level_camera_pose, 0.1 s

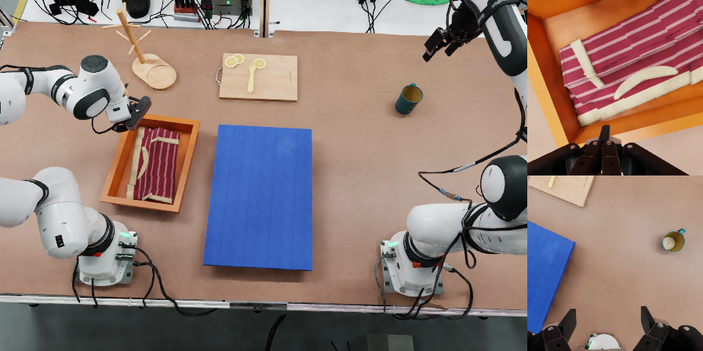R 493 778 698, -16 99 -4, 91 16 38, 79. L -454 1142 677, -3 100 1, -41 0 -91, 0. Camera 1282, 2 92 40, 100 -2 0
R623695425484599496591516538079 L386786419497600501459500409000

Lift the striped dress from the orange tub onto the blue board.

L387796421500600500475500403000
